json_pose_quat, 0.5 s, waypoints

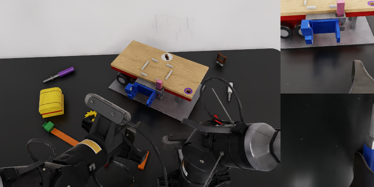R 169 -76 13, -3 -1 -100, 6 -100 1, 21. L 279 50 126, 73 -47 -50, -56 -83 -3, 23. Camera 14 19 567, 62 2 -78, -1 -100 -3
{"right": {"position": [0.169, -0.076, 0.013], "rotation": [0.003, 0.999, 0.028, -0.015], "gripper": 0.021}, "left": {"position": [0.279, 0.050, 0.126], "rotation": [0.133, 0.825, -0.260, 0.484], "gripper": 0.023}}

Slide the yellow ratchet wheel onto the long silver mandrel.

{"right": {"position": [0.170, -0.075, 0.012], "rotation": [0.001, 1.000, 0.028, -0.013], "gripper": 0.036}, "left": {"position": [0.279, 0.050, 0.125], "rotation": [0.133, 0.825, -0.259, 0.484], "gripper": 0.022}}
